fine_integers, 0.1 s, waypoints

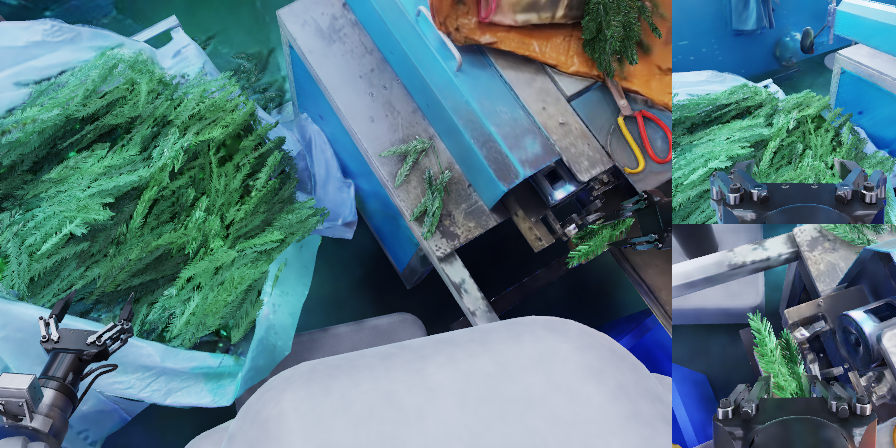R 245 -495 88, 7 32 -95, 100 -2 7, 32. L 299 324 142, 78 -22 -58, -27 -96 0, 88. Camera 113 -4 1009, 25 -5 -97, -20 -98 0
24450,-49466,8813,-20850,-20673,-4104,3230,29908,32448,14190,26647,-3599,13655,8780

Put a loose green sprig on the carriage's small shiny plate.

24446,-49456,8901,-20860,-20639,-4028,2788,29908,32448,14190,26647,-3599,13656,8780
